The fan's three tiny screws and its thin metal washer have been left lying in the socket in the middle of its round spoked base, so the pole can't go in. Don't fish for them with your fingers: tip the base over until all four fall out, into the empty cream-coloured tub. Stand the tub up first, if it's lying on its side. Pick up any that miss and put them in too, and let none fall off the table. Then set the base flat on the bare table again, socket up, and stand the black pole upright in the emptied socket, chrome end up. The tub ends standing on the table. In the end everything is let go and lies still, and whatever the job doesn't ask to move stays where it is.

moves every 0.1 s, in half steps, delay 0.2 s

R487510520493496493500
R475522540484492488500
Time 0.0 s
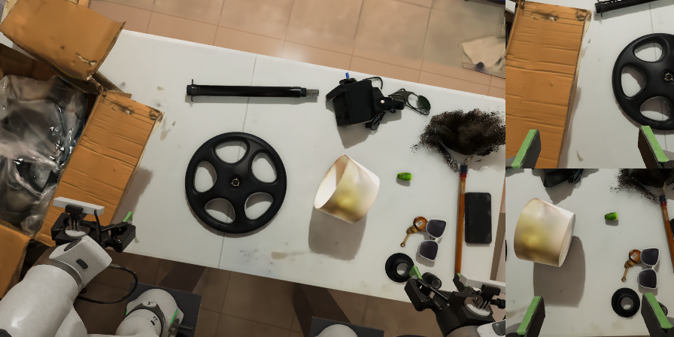C587 R601696205509586550599500483091e561654060 L423697237507586550598503481091e415656086

R467530557480490485500
R470526559482490484500
R472520548484492486500
R472524548482492484500
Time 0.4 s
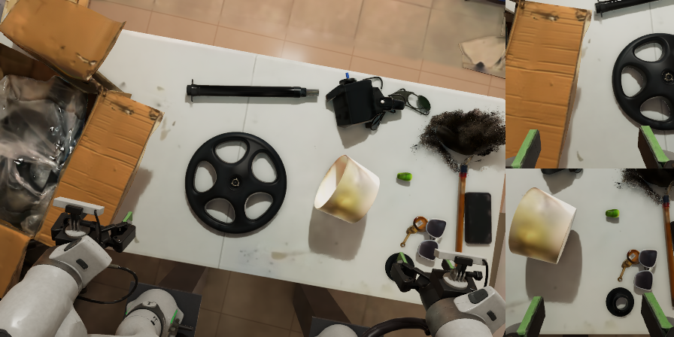C587 R595701214515591540599488492091e562645070 L423697237507586550598503481091e415656086

R472526550481490482500
R472526548482492484500
R472524548484492486500
R474526550482490484500
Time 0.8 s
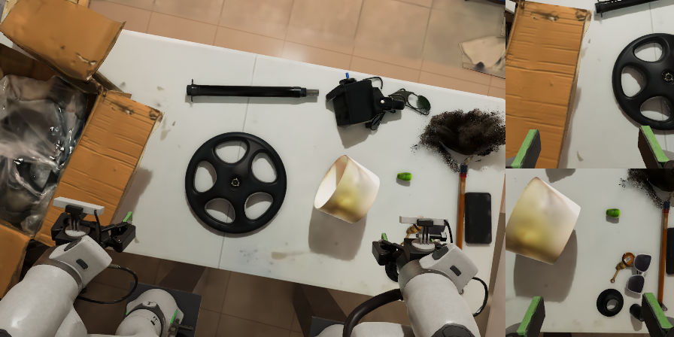C587 R588707224523593529597476502091e563636086 L423697237507586550598503481091e415656086

R474526548482492484500
R476526550482492484500
R476526550482490484500
R474528548482492486500
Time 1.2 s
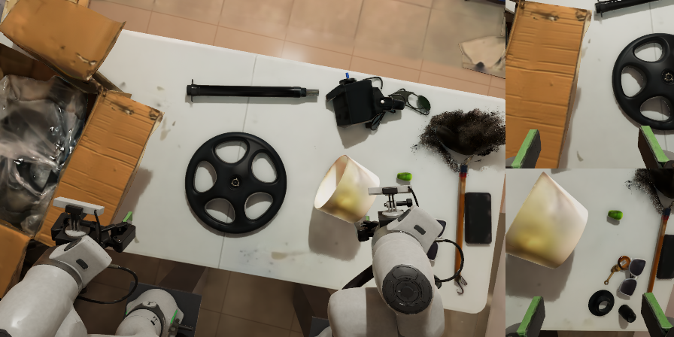C587 R583713234531593519593466513091e564630103 L423697237507586550598503481091e415656086

R476530550482492484469
R476528550481490482469
R474530548484492484473
R476530550484492484484
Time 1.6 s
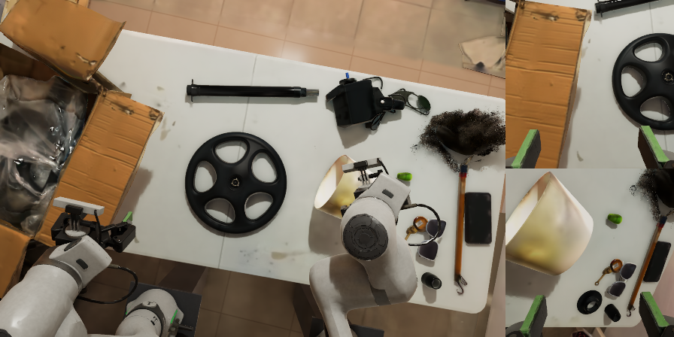C587 R576721245542590509586457527071e566629124 L423697237507586550598503481091e415656086

R476530550481490482494
R474532546482492484500
R478534547482492486500
R480534549482490484500
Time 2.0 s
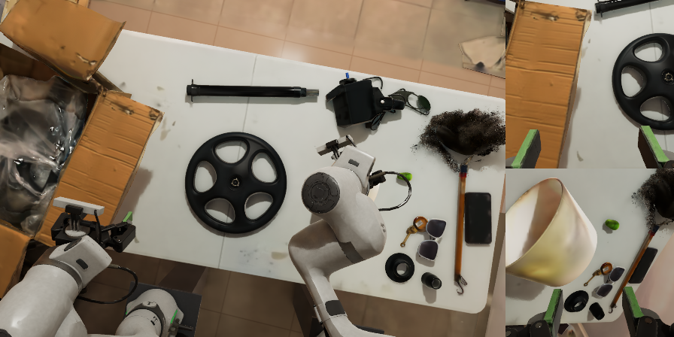C587 R571728254551586500579453539060e568633144 L423697237507586550598503481091e415656086

R476536546484492484500
R478540545484492484500
R484538545481490482500
R484540543482492484500
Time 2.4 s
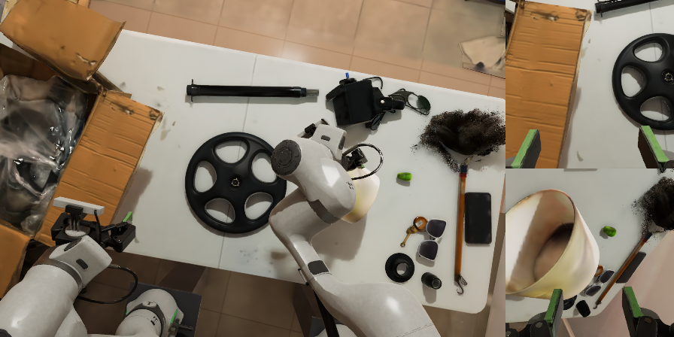C587 R567735262560580495571450550060e567641161 L423697237507586550598503481091e415656086

R487546540482492484500
R493546535482490484500
R492546533484490484500
R495526521493496491500
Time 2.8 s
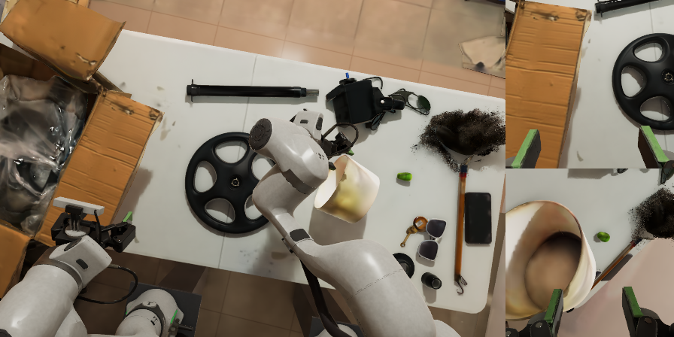C587 R564745270569571489561450562060e564652175 L423697237507586550598503481091e415656086

R503518510496498497500
R508520503496498497500
R506534503496498497500
R505530505497498496500
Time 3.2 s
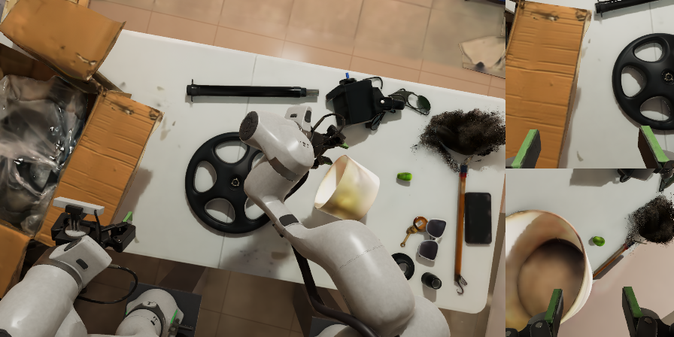C587 R564752273573567487556451567060e561660182 L423697237507586550598503481091e415656086

R505516505497498496500
R504512503
R503514504
R503514504498500498500
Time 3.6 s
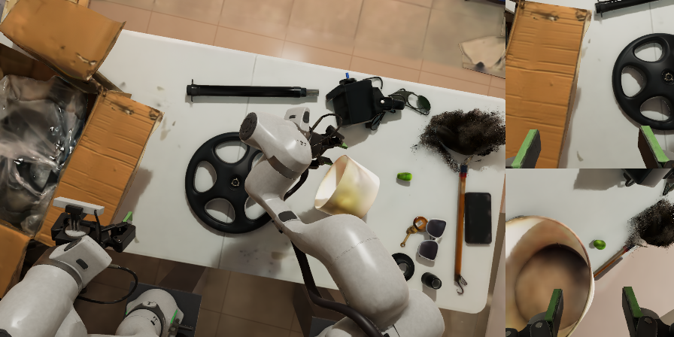C587 R564756273575565487554451568060e561662184 L423697237507586550598503481091e415656086

R503514504
R503514504497498496500
R503506504
hold
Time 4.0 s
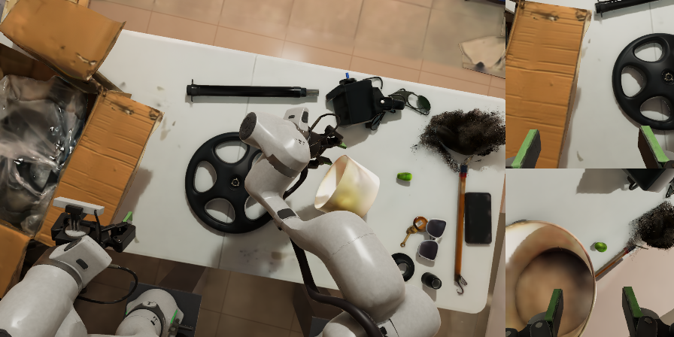C587 R565759274575564487553451569060e560664185 L423697237507586550598503481091e415656086

hold
hold
hold
hold
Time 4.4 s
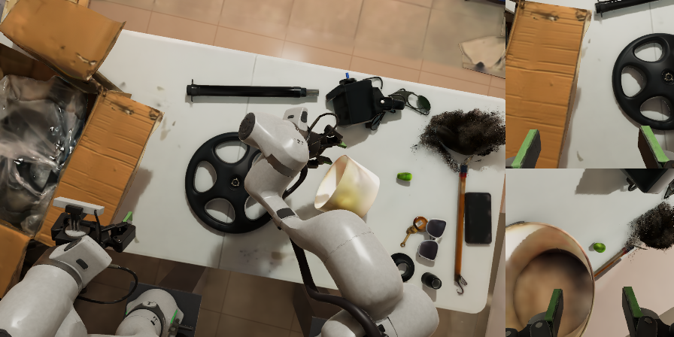C587 R565759274576564487553451569060e560664185 L423697237507586550598503481091e415656086

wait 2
R519508491
R534516485
R538520483
R519508491
R511504492
R515506492
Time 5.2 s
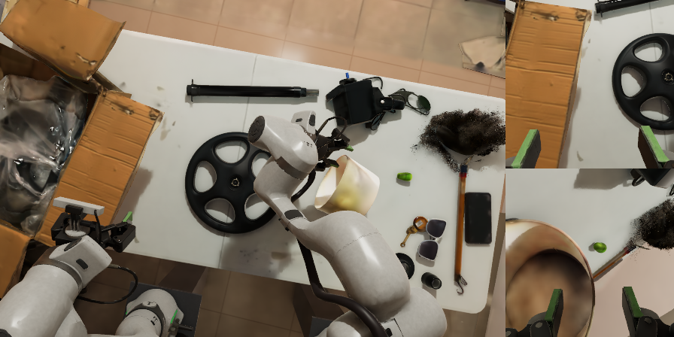C587 R571762271576564487553451569060e563663184 L423697237507586550598503481091e415656086

R521510491
R517508494
R511504492
R511504492
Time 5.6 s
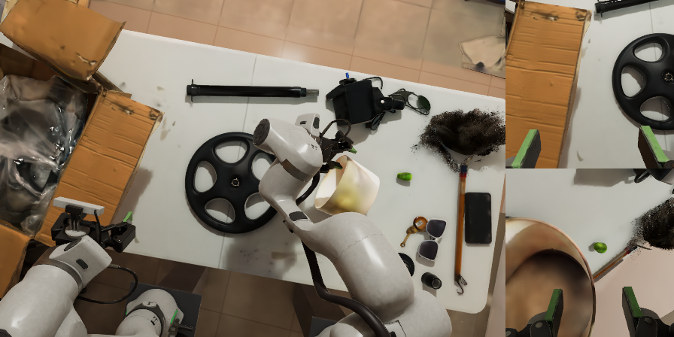C587 R574763270576564486553451569060e564662183 L423697237507586550598503481091e415656086

R513506494
R513506494
R508504497500500502460
R502500498500500502460
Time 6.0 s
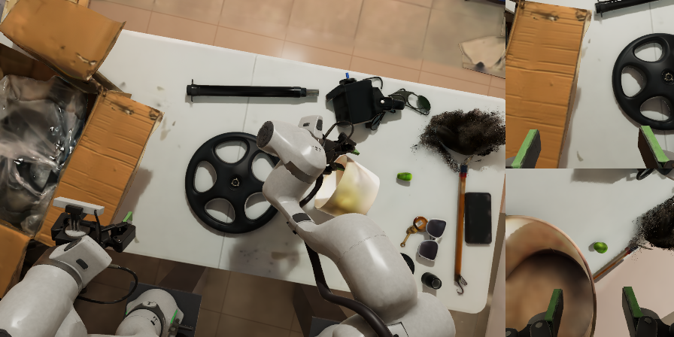C587 R577765269576564486553451569060e565661183 L423697237507586550598503481091e415656086

R500498498500500500460
R500500498500500500460
R500500498500500500465
R500500498502500500476
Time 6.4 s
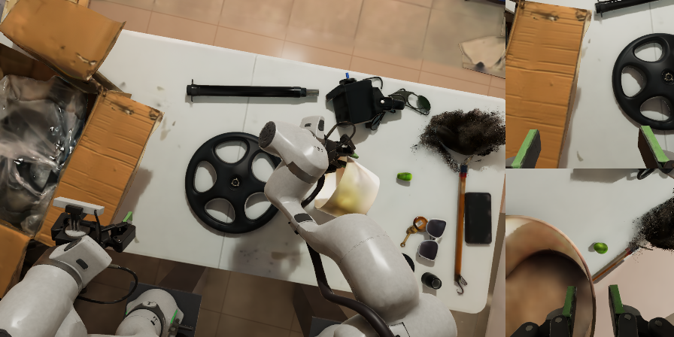C587 R577765269576564486553452570019e565660183 L423697237507586550598503481091e415656086

R500500498502500500486
R500498500500498500493
R502498500500500500493
R504484499505500507493
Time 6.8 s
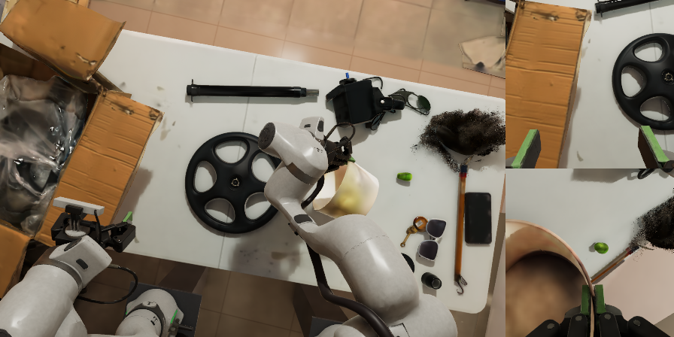C587 R577765269576564487553451569008e565659182 L423697237507586550598503481091e415656086

R506470497508500517493
R511462490514500526493
R515468488514500530493
R514478486516498532493
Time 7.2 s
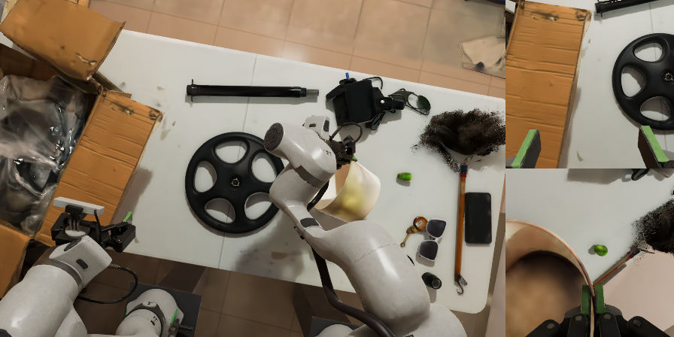C587 R578759269568572491559453566008e569653176 L423697237507586550598503481091e415656086

R513480488516498532493
R512482486516498532493
R513486488516500532493
R513492488517500534493
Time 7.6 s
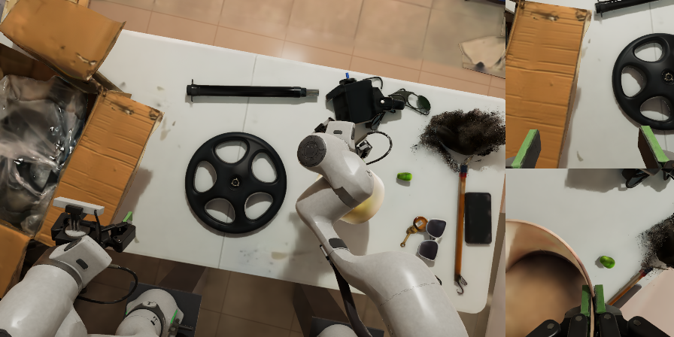C587 R581754267550587501568460561008e575642163 L423697237507586550598503481091e415656086

R513496488517500534493
R513500488516498532493
R513502488516498532493
R511508488517500534493
